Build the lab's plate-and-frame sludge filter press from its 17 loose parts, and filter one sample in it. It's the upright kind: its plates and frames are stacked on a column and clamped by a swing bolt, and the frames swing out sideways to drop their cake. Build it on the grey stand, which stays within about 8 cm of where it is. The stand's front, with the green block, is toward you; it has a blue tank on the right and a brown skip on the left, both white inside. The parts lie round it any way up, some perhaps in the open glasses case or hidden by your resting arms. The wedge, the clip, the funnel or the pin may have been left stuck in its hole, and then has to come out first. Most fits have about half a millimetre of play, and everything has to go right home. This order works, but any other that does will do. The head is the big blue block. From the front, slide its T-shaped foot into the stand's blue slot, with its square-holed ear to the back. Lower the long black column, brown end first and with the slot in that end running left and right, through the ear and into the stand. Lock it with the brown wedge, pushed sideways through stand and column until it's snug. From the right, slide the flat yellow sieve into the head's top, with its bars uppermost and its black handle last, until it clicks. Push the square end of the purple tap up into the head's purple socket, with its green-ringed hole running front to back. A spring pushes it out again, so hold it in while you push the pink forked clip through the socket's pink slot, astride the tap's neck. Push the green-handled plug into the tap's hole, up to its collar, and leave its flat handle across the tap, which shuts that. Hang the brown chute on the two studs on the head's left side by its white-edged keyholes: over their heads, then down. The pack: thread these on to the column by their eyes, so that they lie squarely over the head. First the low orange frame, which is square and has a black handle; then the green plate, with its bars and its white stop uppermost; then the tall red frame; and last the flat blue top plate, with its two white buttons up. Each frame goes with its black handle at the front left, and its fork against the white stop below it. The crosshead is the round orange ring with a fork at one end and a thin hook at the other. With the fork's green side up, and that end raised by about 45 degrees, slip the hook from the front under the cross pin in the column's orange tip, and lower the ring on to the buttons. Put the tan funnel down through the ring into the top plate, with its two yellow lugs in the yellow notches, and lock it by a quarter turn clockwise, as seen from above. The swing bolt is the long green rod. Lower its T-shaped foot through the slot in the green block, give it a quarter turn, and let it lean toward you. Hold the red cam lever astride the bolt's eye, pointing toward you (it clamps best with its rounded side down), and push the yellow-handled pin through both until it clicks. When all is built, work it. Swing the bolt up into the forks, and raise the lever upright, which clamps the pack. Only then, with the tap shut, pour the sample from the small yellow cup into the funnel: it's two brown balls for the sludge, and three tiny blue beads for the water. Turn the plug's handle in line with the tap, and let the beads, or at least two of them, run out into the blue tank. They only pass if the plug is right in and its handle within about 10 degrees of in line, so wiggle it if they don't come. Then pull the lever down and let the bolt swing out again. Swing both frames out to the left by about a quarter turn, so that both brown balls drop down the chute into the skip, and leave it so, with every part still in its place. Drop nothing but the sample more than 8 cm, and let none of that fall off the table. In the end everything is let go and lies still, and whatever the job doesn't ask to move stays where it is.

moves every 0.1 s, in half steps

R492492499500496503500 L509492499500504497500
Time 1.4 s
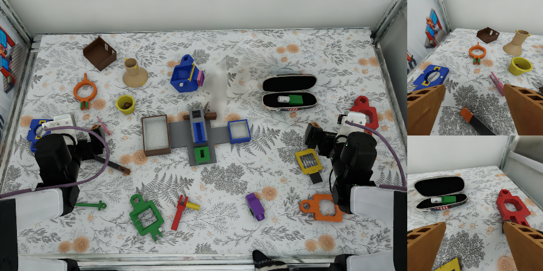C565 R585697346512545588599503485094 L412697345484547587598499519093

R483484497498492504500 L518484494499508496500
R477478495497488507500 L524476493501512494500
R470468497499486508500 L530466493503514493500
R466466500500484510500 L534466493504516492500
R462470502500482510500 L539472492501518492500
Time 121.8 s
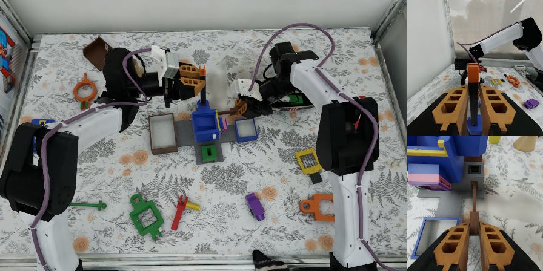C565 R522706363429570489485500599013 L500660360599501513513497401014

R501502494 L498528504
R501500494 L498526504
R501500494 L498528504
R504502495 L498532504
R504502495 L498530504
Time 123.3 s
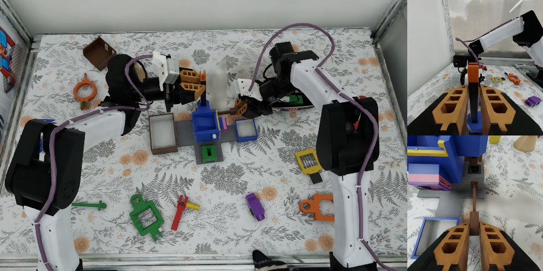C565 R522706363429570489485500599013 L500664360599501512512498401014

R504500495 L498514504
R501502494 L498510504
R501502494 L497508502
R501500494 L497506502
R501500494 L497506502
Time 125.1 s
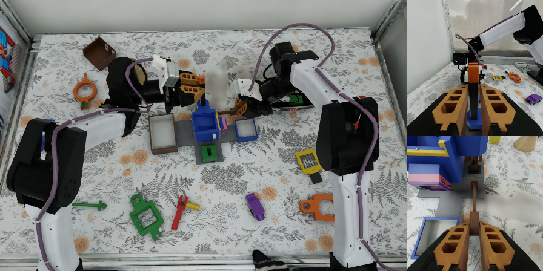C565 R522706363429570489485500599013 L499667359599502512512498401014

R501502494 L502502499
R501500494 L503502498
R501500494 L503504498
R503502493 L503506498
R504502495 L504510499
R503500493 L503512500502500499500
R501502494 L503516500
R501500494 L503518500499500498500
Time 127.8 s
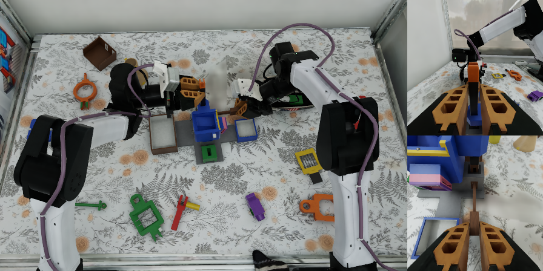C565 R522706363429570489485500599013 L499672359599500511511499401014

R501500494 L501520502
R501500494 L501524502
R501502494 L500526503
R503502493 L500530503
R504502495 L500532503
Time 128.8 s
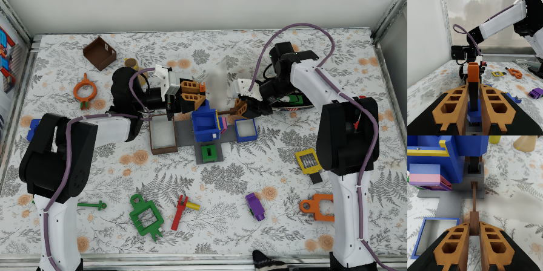C565 R522706363429570489485500599013 L499675359599500511511499401014

R504502495 L500512503
R503502493 L500512503
R501500494 L500510503
R501502494 L500508503
R501502494 L500504503
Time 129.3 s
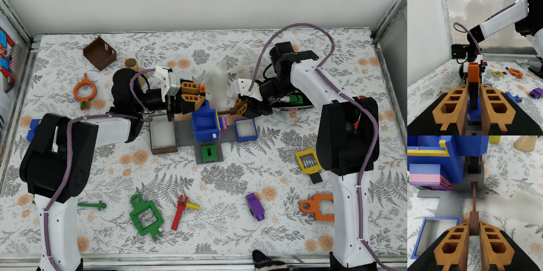C565 R522706363429570489485500599013 L499676359599501512512498401014

R502500496
R503500493
R504502495
R501500494
R501500494
R501502494
R504502495
R504500495
R501502494
R498500494 L500504503498500501490
R497500495499502496490 L500502503
R495500496499504496490
R493500497500504493490
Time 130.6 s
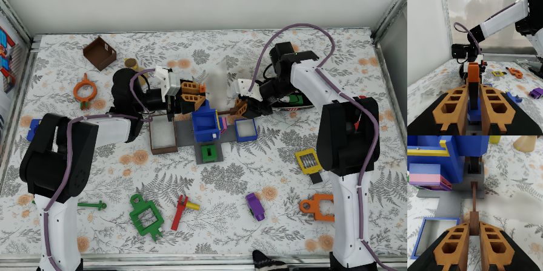C565 R522706363429570490485499599013 L499676359599501512512498401013

R490502497500504493490
R485502496498504494490
R481502494497504492490
R478502493497504492490
R473502493497504492490
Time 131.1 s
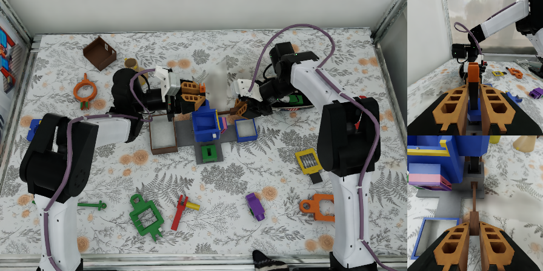C565 R522706363429570491485499599012 L499676359599501512512498401013

R468504493495504493490
R468502493497504495490
R469502495497504495490
R471502494
R471502494
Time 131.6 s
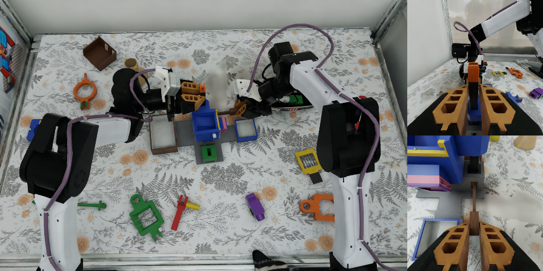C565 R522706363430571491486499599012 L499676359599501512512499401013

R471502494
R471502494
R471502494
R471502494
R472502495
R471502494
R472502495
R471502494
R472502495
R477502495495502496490
R482500496493502493490
R488500497489502491490
R492498499487502489490
R497496500486502490490
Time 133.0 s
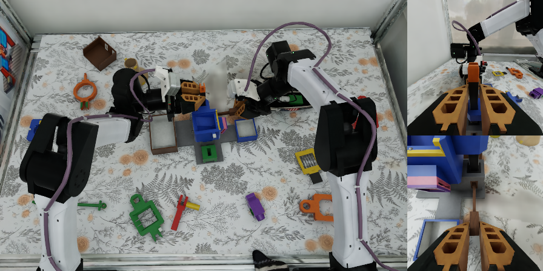C565 R521706363433573489486502599012 L499676359599501512512499401013

R503494500486502490490
R503494500490502493490
R503492500494502495490
R500492500
R497492500
R494492499
R492492499
R486492498
R483492497
R479492498
R476492497
R476492497
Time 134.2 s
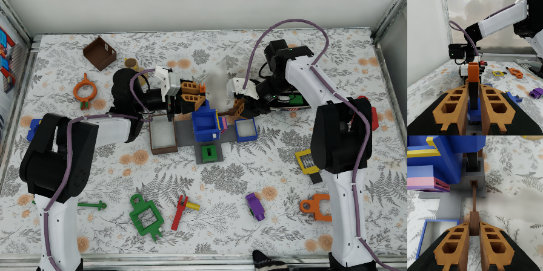C565 R521706363434574486486507599012 L499676359599501512512499401013

R476492497
R476492497
R476492497
R476492497
R476492497
R476492497
R476492497
R476492497
R476492497
R476492497
R476492497
R476492497
R480490497498502494490
R483488497500502493490
R486488498500502490490
R490486497502502489490
R493484497502502486490
R496482498504502485490
R499482498504502482490
R502480499506502481490
R502480499506502481490
R502482499506502484490
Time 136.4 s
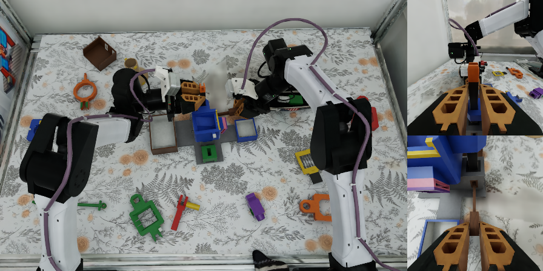C565 R521706363437576486486506599013 L499676359599501512512499401013

R502482499504502485490
R502484499505502487490
R502484499505502487490
R502484499505502487490
R502484499505502487490
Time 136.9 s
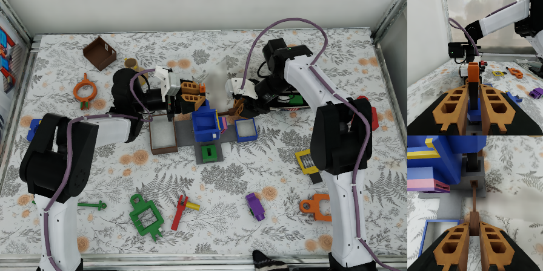C565 R521706362437576486486506599013 L499676359599501512512499401013

R502484499505502487490
R502484499505502487490
R502484499505502487490
R502484499505500487490
R502484499505500487490
R503484500505500487490
R502484499505500487490
R502484499505500487490
R500484500506500488490
R497484500508500487490
R496484498508500487490
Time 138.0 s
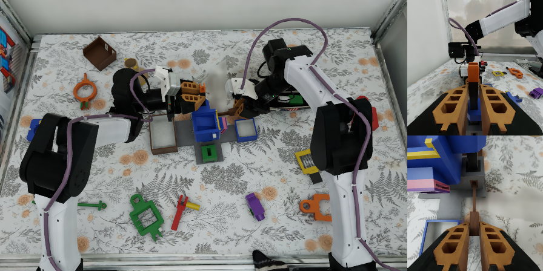C565 R521706362437577487487506599013 L499676359599501512512499401013

R494482499509500489490
R492484499509500489490
R489484498507500490490
R487486499506500491490
R486486498506500491490
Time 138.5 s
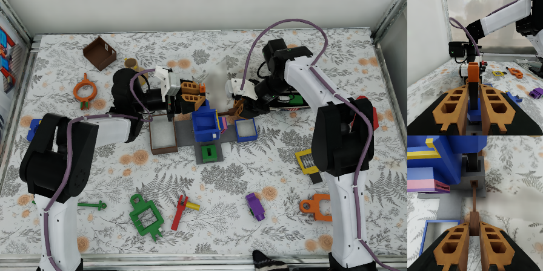C565 R521706362437577488487505599013 L499676359599501512512499401013

R483486497504500492490
R482486496504500492490
R482486496505498494490
R482484496505498494490
R482484496505498494490
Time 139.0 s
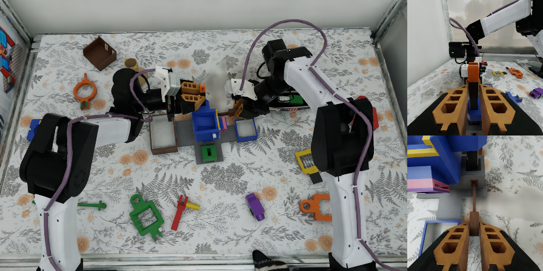C565 R521706362438577488487506599013 L499676359599501512512499401013

R482484496505498494490
R483484497505498494490
R483484497505498494490
R482482496505498494490
R482484496505498494490
R482484496505498494490
R483484497505498494490
R483484497505498494490
R482484496505498494490
R483484497505498494490
R483484497505498494490 L498502501498500501520
R482484496505498494490 L500502500498500501520
R482482496505498494490 L500500500500500500515
R482484496505498494490 L505470489512508496500
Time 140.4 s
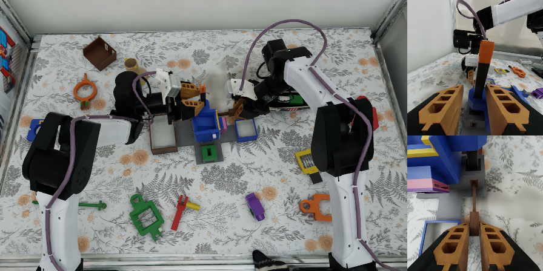C565 R521706362438577488487505599013 L498683361599505516517489402032

R483482497505498494490 L498452484518510494500
R483482497505498494490 L488454484518510494500
R482484496505498494490 L467454484518508494500
R483482497505498494490 L447454481518508494500
R483484497505498494490 L448454478515506497489
R483484497505498494490 L459448477516504498489
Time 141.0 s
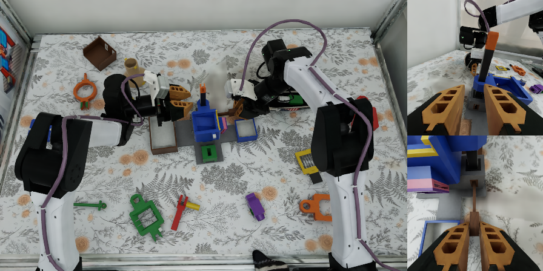C565 R521706362438577488487505599013 L491686362598507520520486403028

R483482497505498494490 L477438472519508499494
R483482497505498494490 L483436470517508500500
R482482496505498494490 L492442471514506502500
R483482497505498494490 L495450472510502503500
R483482497505498494490 L495454479510500503500
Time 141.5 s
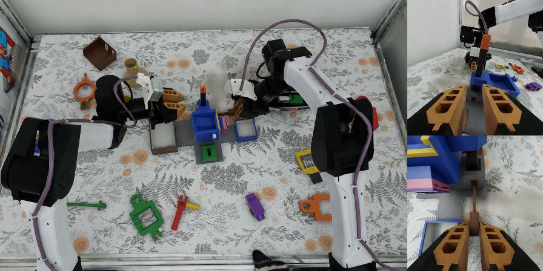C565 R521706362438578488487505599013 L486685359597510522523486404022

R483484497505498494490 L494458485508496504500
R483484497505498494490 L495458489508494504500
R483482497505498494490 L495458489508494504500
R483482497505498494490 L489460488501486509500
R483482497505498494490 L485464486495478513500
